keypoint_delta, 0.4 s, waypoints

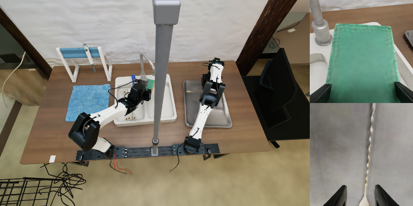R 376 928 643, -5 100 4, -2 4 -100, 32. L -43 805 535, 36 50 79, 93 -16 -32, 57. Camera 999, 1 88 48, 100 -1 0

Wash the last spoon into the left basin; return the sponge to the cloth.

R507519499510504493508499484 L499504502456505518529492490
